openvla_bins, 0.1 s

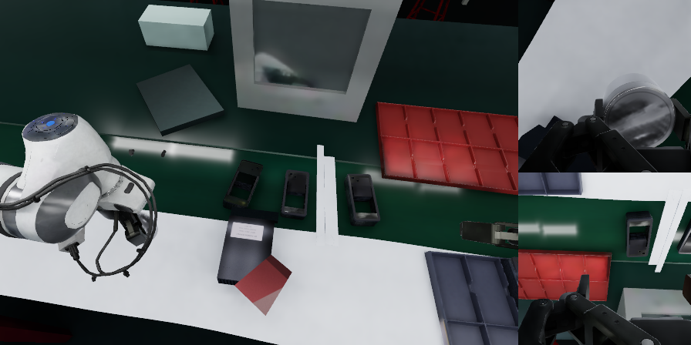R 377 97 481, 7 10 99, -99 -9 7, 88. L -275 128 688, 3 57 82, -48 -71 51, 62. Camera 849, 0 -55 -83

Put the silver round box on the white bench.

128 128 128 128 128 128 255 118 135 141 128 133 137 78
